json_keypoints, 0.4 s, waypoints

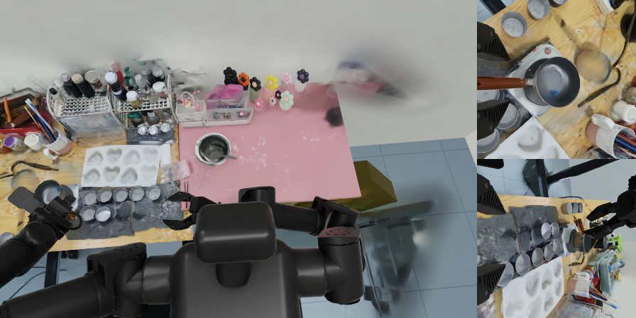R 230 212 106, 17 87 -46, 98 -19 0, 67. L 253 561 126, 30 35 -88, 76 -66 0, 53. Camera -24 -9 1160, 38 -2 -93, -6 -100 0
{"right": {"points": [209.7, 107.7, 161.5, 188.0, 220.6, 106.2, 272.9, 204.0, 106.6]}, "left": {"points": [216.8, 518.8, 232.3, 280.7, 537.6, 126.1, 225.9, 585.1, 126.3]}}

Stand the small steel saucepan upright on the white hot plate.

{"right": {"points": [209.7, 107.7, 161.4, 187.8, 220.7, 106.2, 273.0, 204.0, 106.6]}, "left": {"points": [207.8, 505.6, 262.4, 275.4, 521.4, 156.7, 215.4, 574.4, 156.5]}}
